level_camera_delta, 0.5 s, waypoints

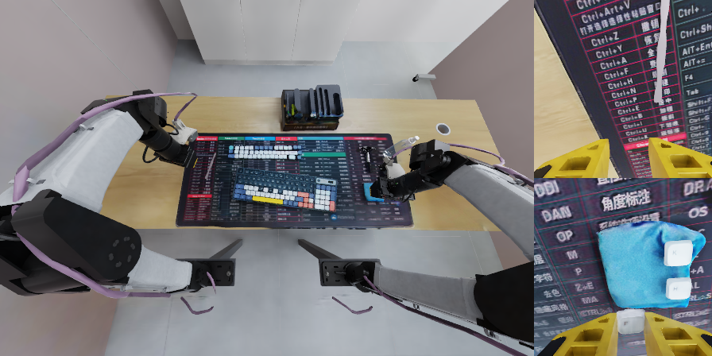R 406 536 93, 0 100 -5, 99 -1 -14, 17. L -275 487 196, 0 100 -1, 97 0 -25, 26. Camera 587, 1 96 27, 100 -1 0

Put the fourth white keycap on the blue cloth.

R502515506504497501485 L500500500500500500501
